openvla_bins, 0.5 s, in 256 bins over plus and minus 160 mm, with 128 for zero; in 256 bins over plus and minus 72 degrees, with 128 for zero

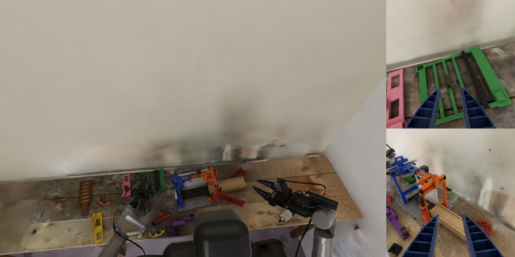R 314 277 977, -72 -24 65, 64 -60 48, 34. L -279 337 1195, -1 -27 96, 99 13 4, 30. Camera 1203, -3 -65 -76

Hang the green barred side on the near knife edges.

128 128 128 128 128 128 87 121 141 149 111 128 99 77
